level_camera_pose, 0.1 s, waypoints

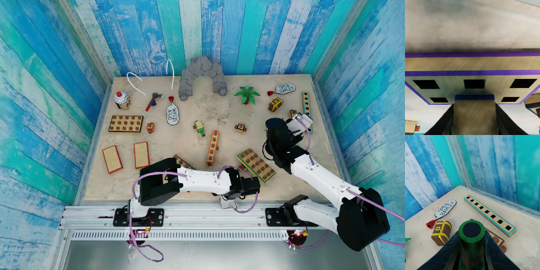R 344 724 467, 64 21 74, 70 23 -67, 17. L 53 906 294, -13 87 48, -97 0 -25, 31. Camera 943, -2 87 49, 100 2 0
R586681367564521574570523433017 L513727323487587548403500475031

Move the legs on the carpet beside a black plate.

R586681367564521574570523433000 L513728323488587548404501473000
